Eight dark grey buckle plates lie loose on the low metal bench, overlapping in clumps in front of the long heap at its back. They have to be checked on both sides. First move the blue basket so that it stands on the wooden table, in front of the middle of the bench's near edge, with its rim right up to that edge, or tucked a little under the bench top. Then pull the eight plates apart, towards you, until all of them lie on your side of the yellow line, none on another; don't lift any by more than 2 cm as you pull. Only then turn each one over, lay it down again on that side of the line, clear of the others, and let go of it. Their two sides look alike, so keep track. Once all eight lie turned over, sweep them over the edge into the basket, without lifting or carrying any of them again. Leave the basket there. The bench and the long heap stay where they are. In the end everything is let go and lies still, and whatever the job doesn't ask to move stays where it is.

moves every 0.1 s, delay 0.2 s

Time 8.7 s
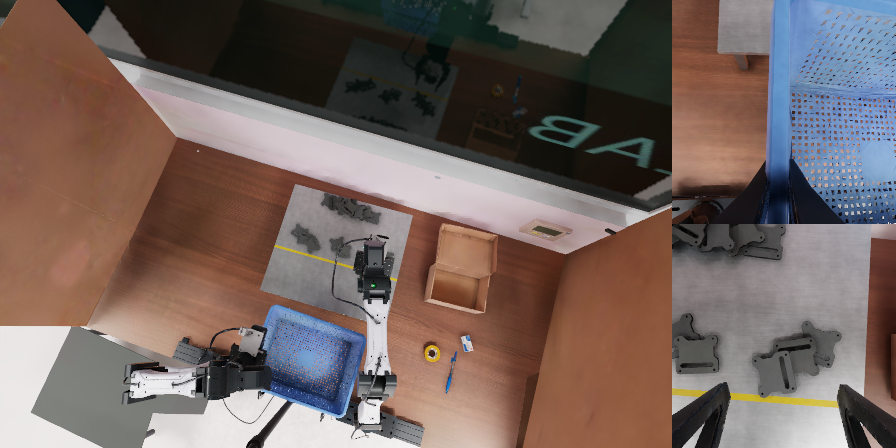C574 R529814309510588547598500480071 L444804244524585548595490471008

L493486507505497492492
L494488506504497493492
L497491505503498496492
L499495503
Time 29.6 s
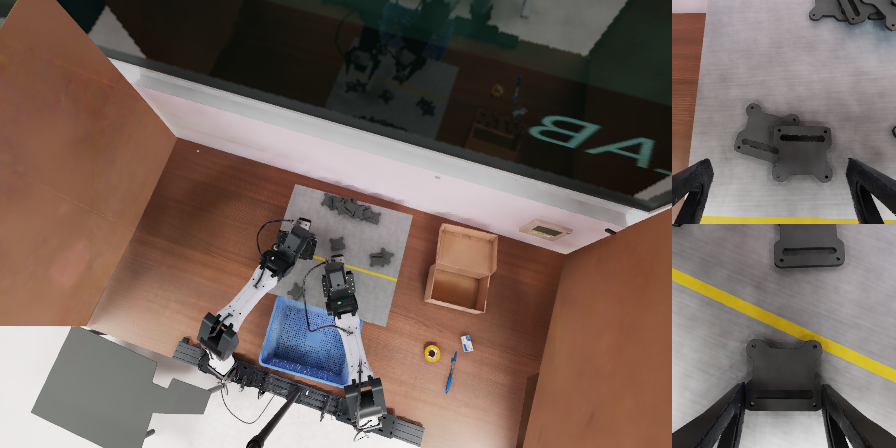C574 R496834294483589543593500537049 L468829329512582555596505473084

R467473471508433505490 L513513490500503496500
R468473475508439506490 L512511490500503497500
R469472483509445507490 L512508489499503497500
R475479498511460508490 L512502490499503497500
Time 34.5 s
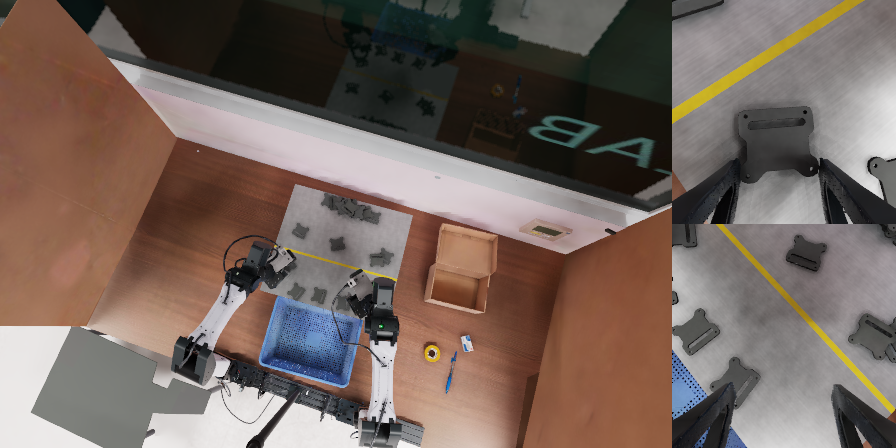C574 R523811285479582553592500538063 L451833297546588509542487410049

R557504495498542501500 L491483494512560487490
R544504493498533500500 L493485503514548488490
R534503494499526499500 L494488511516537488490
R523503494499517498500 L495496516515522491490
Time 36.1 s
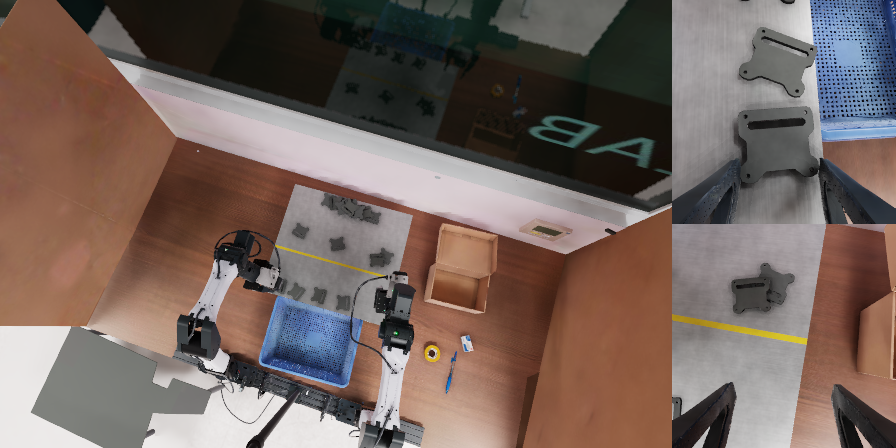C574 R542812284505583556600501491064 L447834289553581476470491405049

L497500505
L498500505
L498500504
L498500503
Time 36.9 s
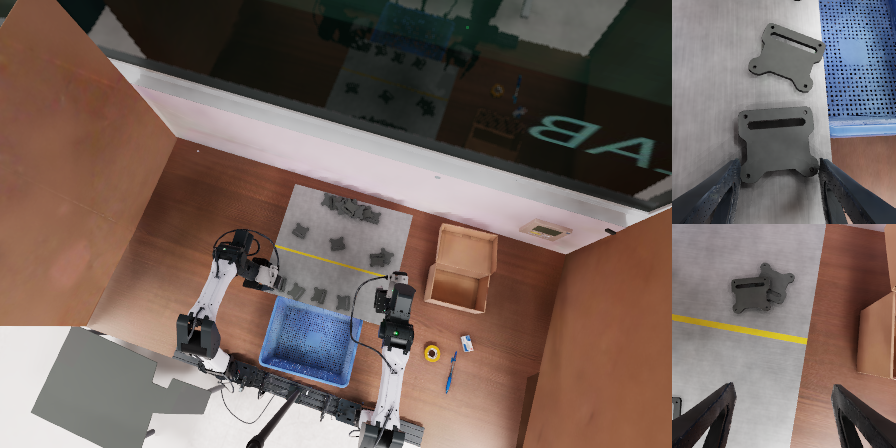C574 R542812284505583556600501491064 L446834290553582477471492405049

hold
hold
hold
R496503513500500499500 L500492500500500500515
R493505525500499498500 L500484500500500500515
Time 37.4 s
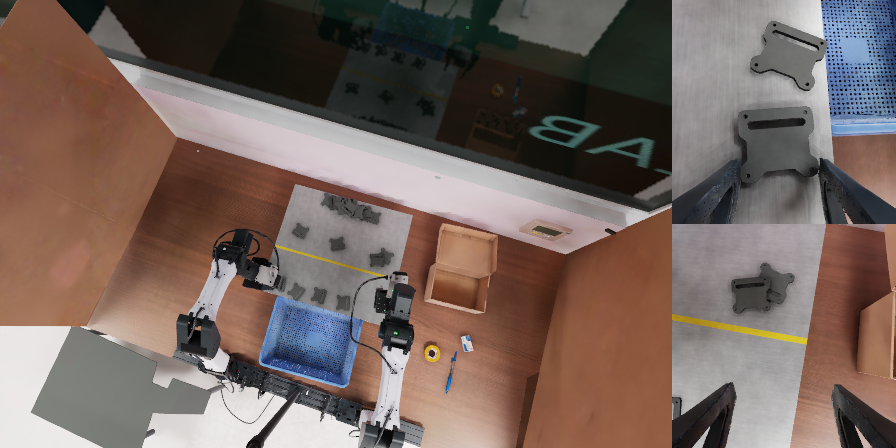C574 R542812284505583556600501491064 L446834291553582477471492405049

R487515546500498497515 L501471500500500499513
R482523561501497496515 L503461498
R480529564501497496507 L506465502502498497500
R481532560500498496500 L508473504502496496500
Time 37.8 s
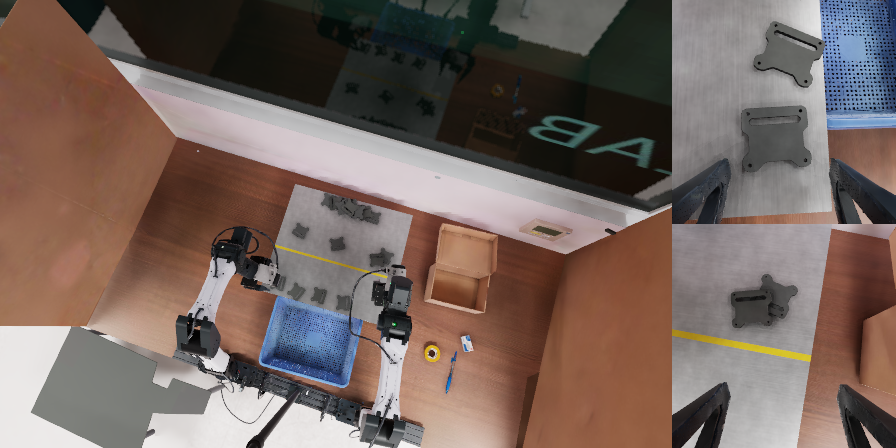C574 R539818298505582556600498493078 L445827292550584478472491404063

R487528545501500497500 L514482513501486496500
R490525532501500497500 L519486522501478496500
R494519517 L527487535501466496522
R495516511 L531487538499458495522
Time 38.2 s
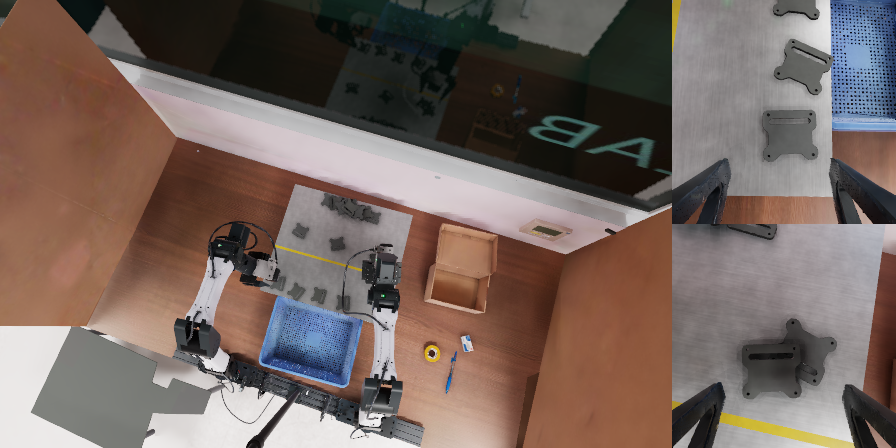C574 R535829310507582556600495495078 L447825301553585491487497401068

R495516507 L536487539496452495511
R494521503 L535489536493447495500
R493521501497499500500 L533491537492445495500
R493518501497499500500 L530495538492445495500
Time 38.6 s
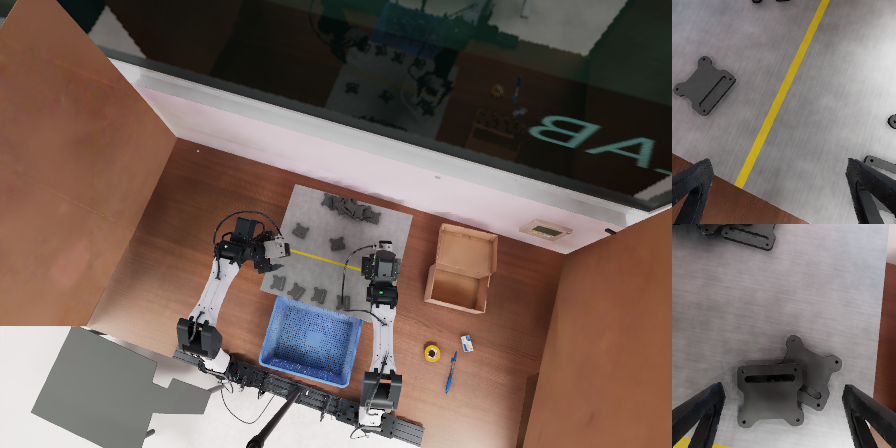C574 R536829312508580559600495494078 L456823318553582519527505404084

R493515502 L526499538493449496500
R493514502 L523501538496454496500
R493513502 L516504527498465497500
R495511501 L511506518499475497500
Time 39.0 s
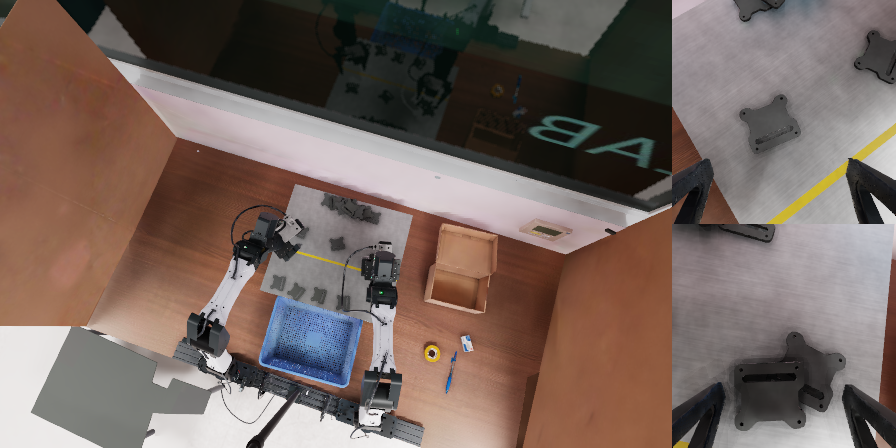C574 R535832312508581558600495494078 L465825334537583542575500433084

R497506501 L508509508500486498500
R499503501 L508511502501494498500
R500503500 L509512496
R500503500 L509519489
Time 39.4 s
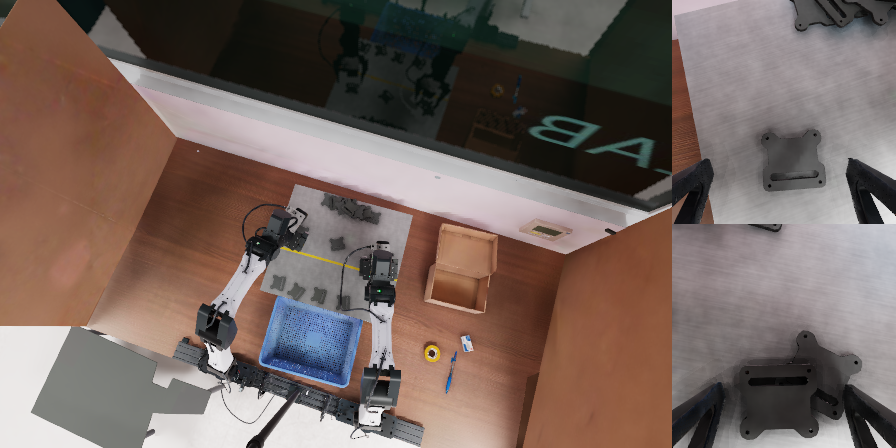C574 R534833312507582557600495495078 L465828340530581550586500448084

R500503500 L509522487497503500500
R500502500 L509522487497504500500
R500502500 L510517487497504500500
R500502500 L510512487497504500500
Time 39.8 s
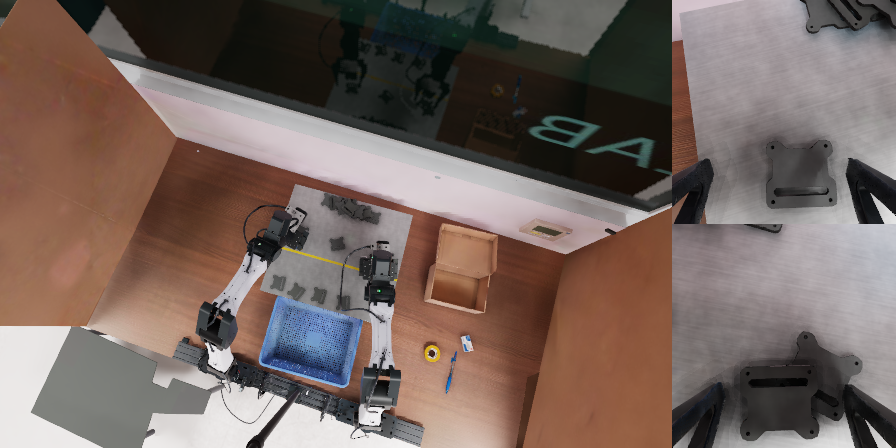C574 R534833312507581558600495495078 L465832340530581551586500449084

R500502500 L510507488498504499500
R500502500 L510506489498504499500
R500502500 L510506488498504500500
L509503490498504500500
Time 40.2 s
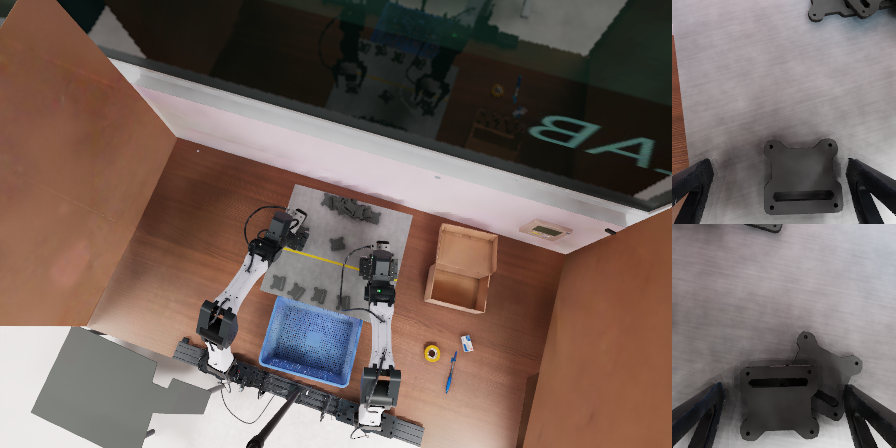C574 R534833312507581558600495495078 L465834339530581550586500449084

L506503491498503500500
L503503493
L502503493
R500502500 L502503493
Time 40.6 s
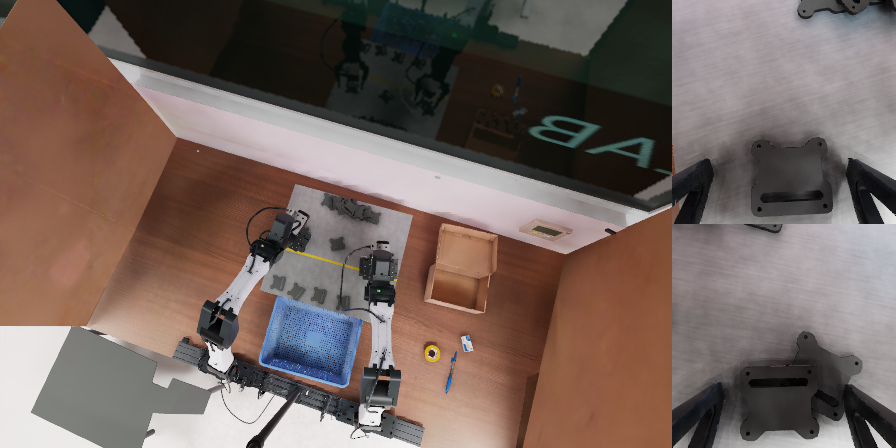C574 R534833312507581558600495495078 L467834339530581550586499448084

L502503494
L502503494
L502503495
R500502500499500500460 L502503495498502499492
R500502500499500500460 L501503496498502498492
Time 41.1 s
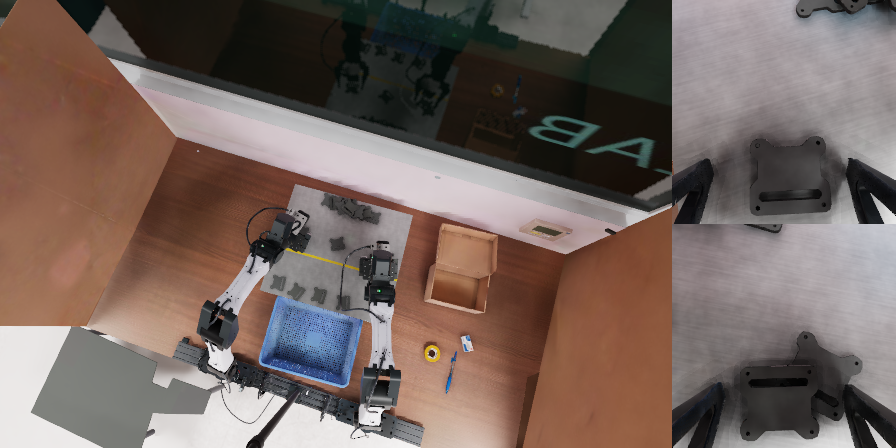C574 R534833312507581558600495495078 L467834338531581549585499448084

R502486499499501500460 L500502496498501499460
R502469499499501500460 L499502498498500499460
R499467498501501500460 L499486499499500499460
R496466502506500500460 L498471501499499499460
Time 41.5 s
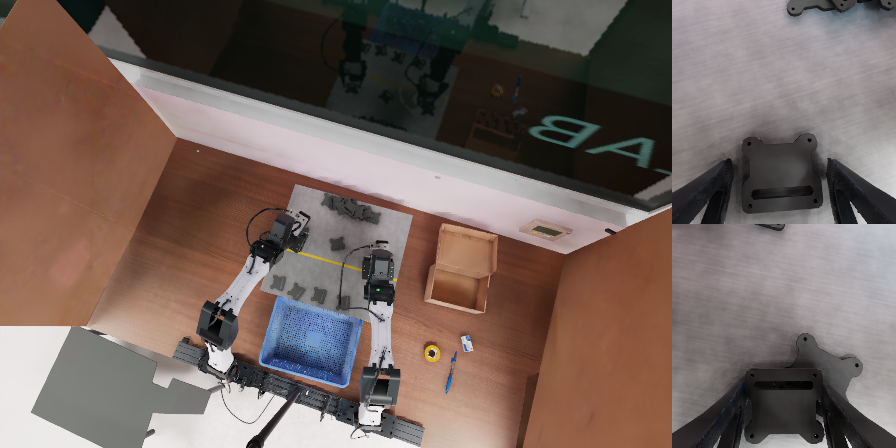C574 R534833311507585553600494495049 L468834337533581548584498446045

R488470498507497500490 L496469499499499499460
R481471493506494500490 L497469502503499497460
R474473486505482500490 L495470498506502496490
R470472482505471501490 L491470491506505496490
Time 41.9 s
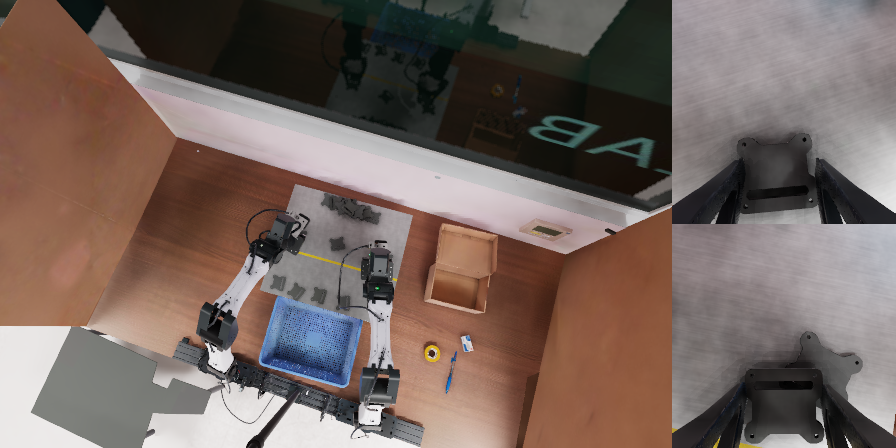C574 R531832310507585552600494497049 L467834333531586542584496446045

R466472479505456502490 L486472483507518496490
R461474478504446503490 L484473480508529496490
R458476478504437503490 L482476478508543495490
R459476481506433504490 L482478476509552495490
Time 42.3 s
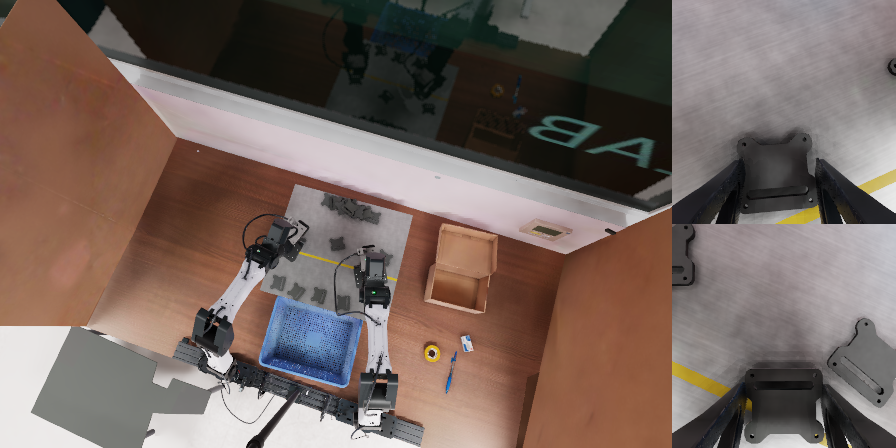C574 R522834304489588546595496530049 L464833325538586535575494434045

R462475487508435505490 L487479476510560493490
R466478493509438506490 L490480476511564492490
R473479496510448506490 L495481485513562490490
R478479501513458507490 L497483496516558488490
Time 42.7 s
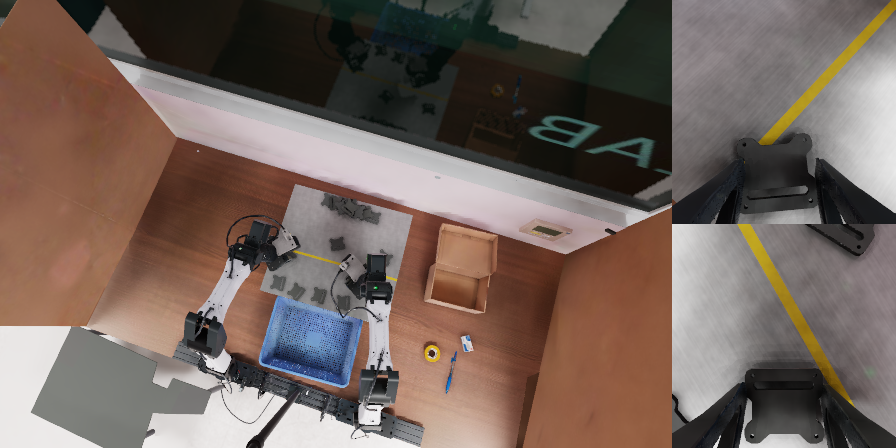C574 R510833294462590521560506580049 L457832310550586502531485406045

R485486504513472506490 L498487504516545489490
R490494504511484505490 L498490511517533489490
R494495503509492505490 L498498515514519491490
R495498501506495505490 L497504516511510494490
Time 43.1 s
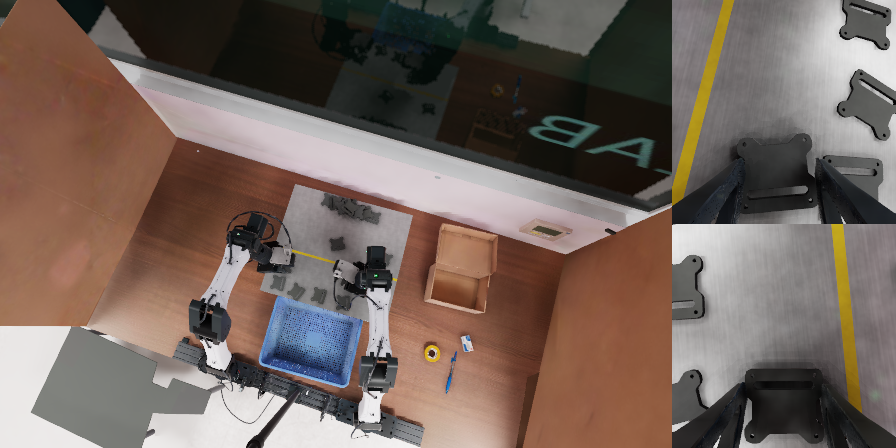C574 R507834295453587513531502595049 L456832304552582477477488403044

R496497497503497504490 L497503517508503495490
R498497496501498503490 L496503515506500496490
R499497495 L496501513504499497490
R499497496 L495500513503498498490
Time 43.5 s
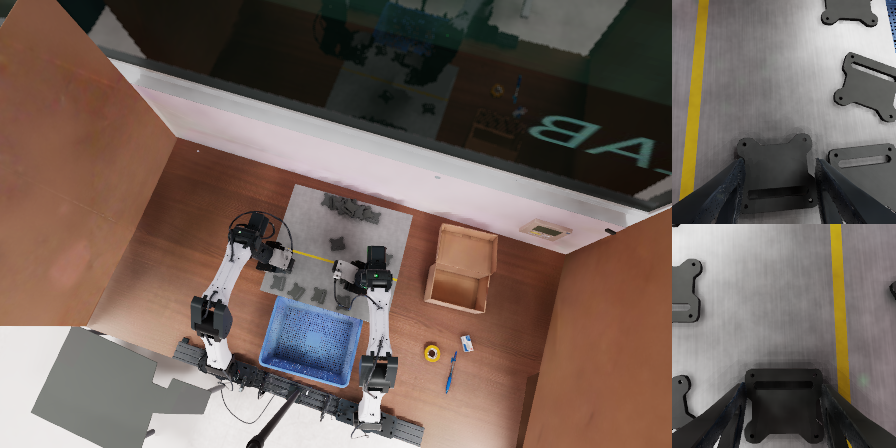C574 R506834296451586515529500596049 L457834304553582477469494405044

R499497496 L495499513503497499490
R499497496 L495499513503497499490
R499497496 L495499513503497499490
R500497496 L495499513503497499490
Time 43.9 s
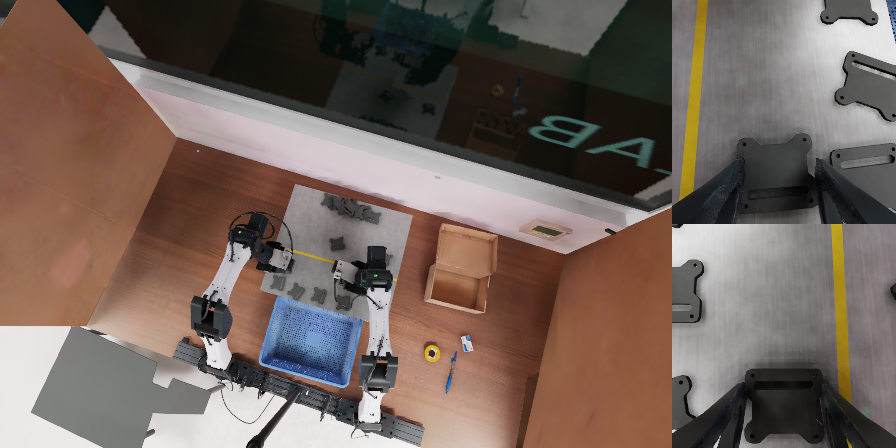C574 R506834296450585515528500596049 L457834304554581477469494405044

R500497497 L495499511502498499490
R500497497 L497499509
R500497497 L499499507
R500497497 L499499505
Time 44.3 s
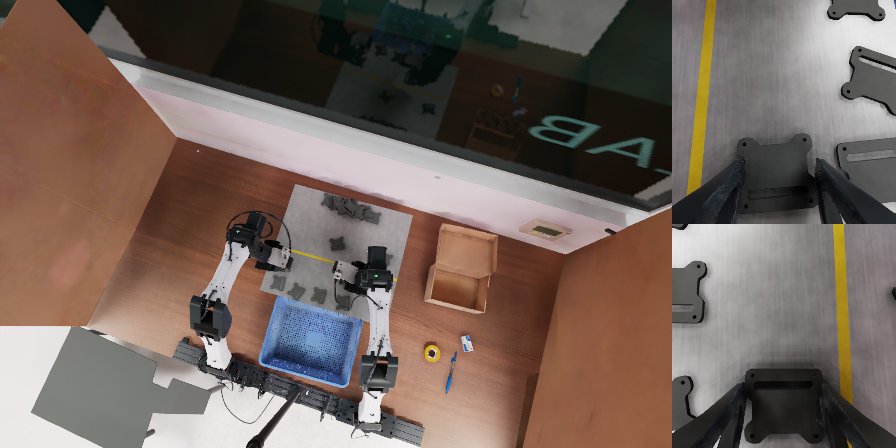C574 R506834296449585515528500596049 L455834306555581479471496405044

R500497497 L499499504
R500497497 L499499503
R500497497 L500499502
R500497497
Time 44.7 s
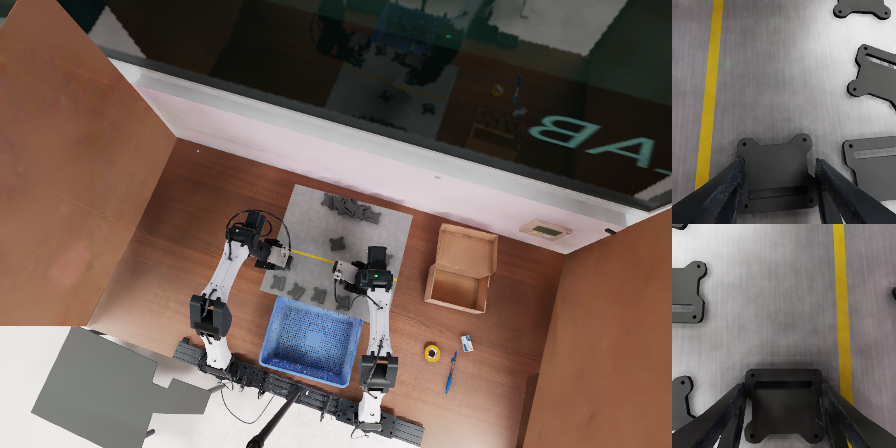C574 R506834296449585515528500596049 L455834307555581480471496404044

R500497497
R500497497
R500497497
R500480497500500500516 L500496500500500500520
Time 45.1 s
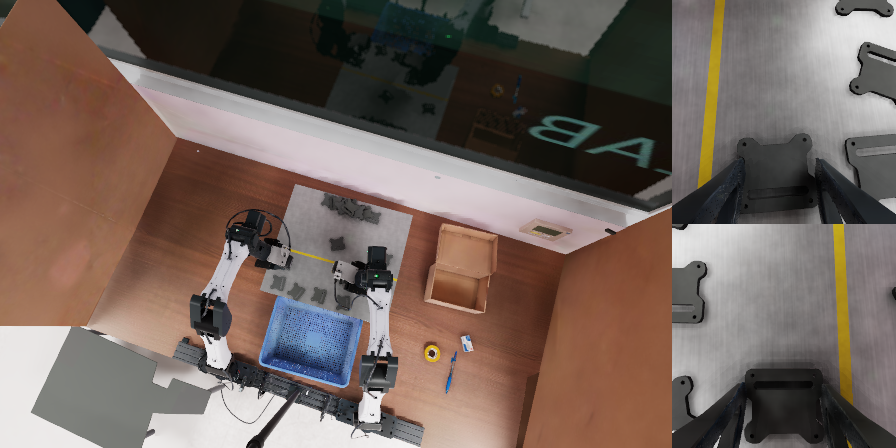C574 R506834296449585515528500596049 L455834307555581480471496404044

R500463497500500500516 L501492500500500500520
R501448502503500500514 L501480500500500499517
R500441511508500500500 L500470498
R501453510507502500500 L504473499499499499500
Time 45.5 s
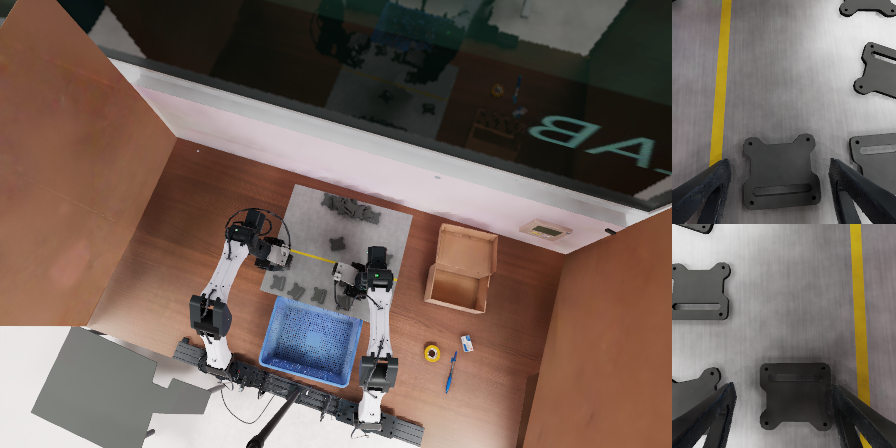C574 R506828293450586510528505596063 L455831308555582481471498404063

R502467510506504501500 L507480501500498499500
R509481510504513501500 L522491503498493500500
R515486512503522501500 L536496506496489500500
R522487512503533502522 L555500511496484500517
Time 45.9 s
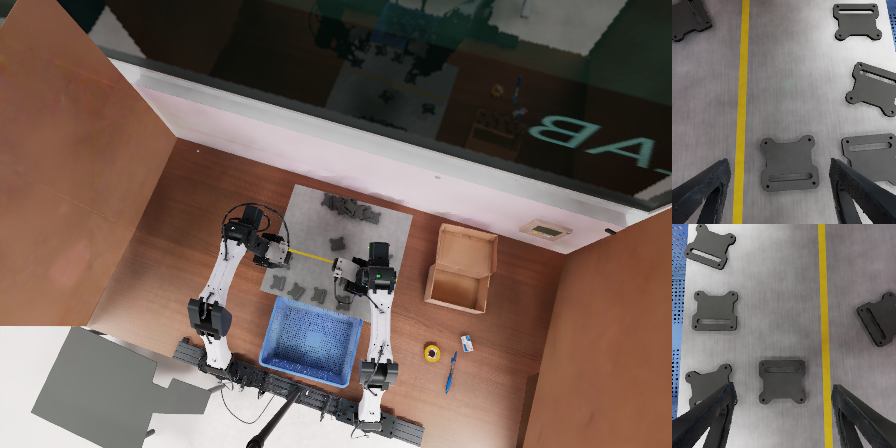C574 R506820296451586516532501595063 L457824311556582486474501404063

R529479511503542502522 L565501513494480500517
R536470512504550502510 L569500514493476501509
R539470514504555503500 L568501515492473501500
R541474515503559504500 L563501515492473501500
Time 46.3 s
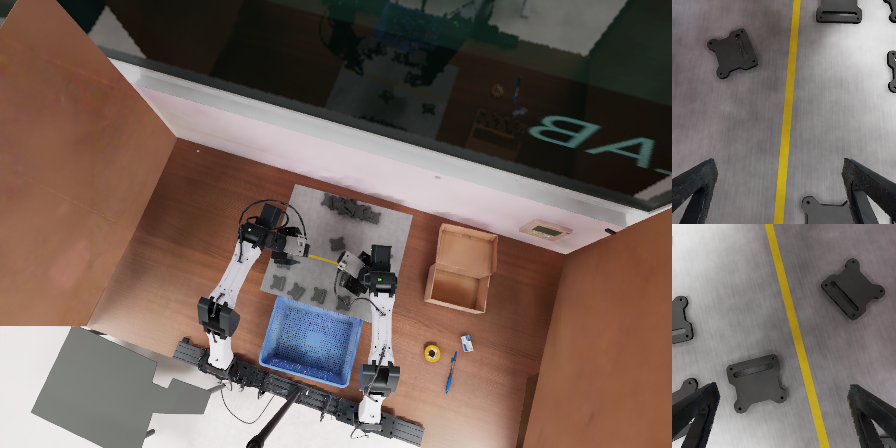C574 R513821302461585535564497577085 L479824319559581497489505401080

R544478515502562505500 L558503514491474501500
R547479516503564505500 L543509512493479502500
R548477516504564504500 L532514509494483502500
R546475516506561503500 L517519503495488502500
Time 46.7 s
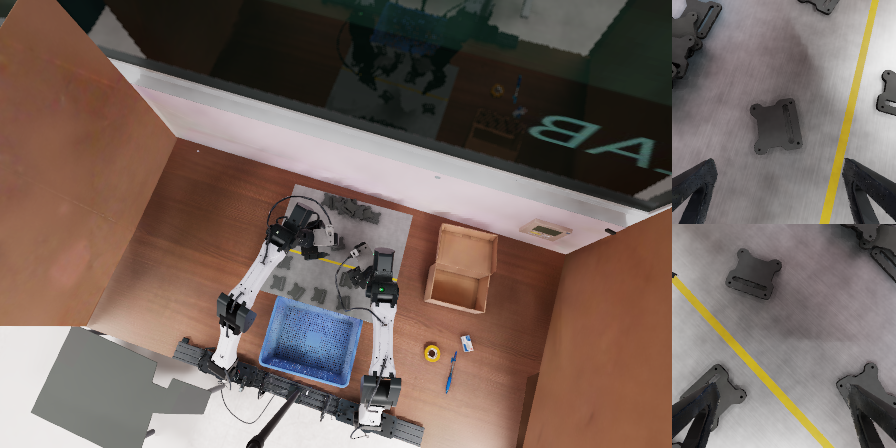C574 R523822308482585549593498538085 L496824324559581506508502400080

R544474518507559502500 L509520500497492501500
R539474522509553501500 L504521495497496501500
R534479519508548500500 L501524489495498502500
R526487514507537500500 L501514489497499501500
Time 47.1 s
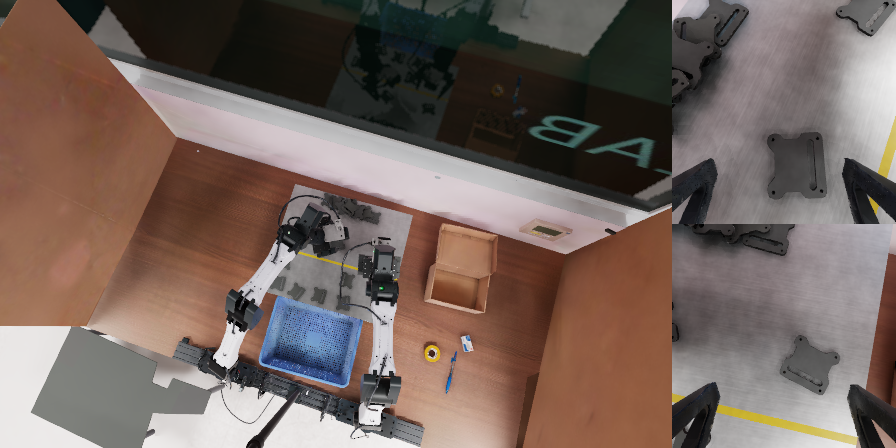C574 R536820312510585551598499482085 L500831327558581510517501401080

R521490512508528500500 L501508489
R514495508508518500500 L501503489
R508498506507512499500 L500503489498500502500
R505500504506507499500 L500503488497500502500
